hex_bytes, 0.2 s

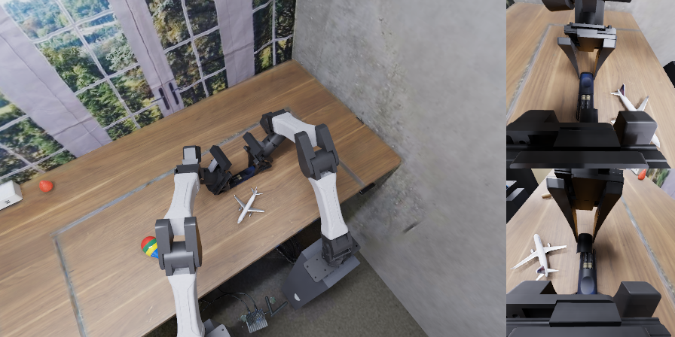R 1 974 569, -64 65 -41, -53 1 85, 38. L -109 957 492, 64 68 36, 54 -6 -84, 36. Camera 991, 0 86 51, 100 0 0

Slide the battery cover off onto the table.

800800800800800800A3780D7F67FA8017FF806A83
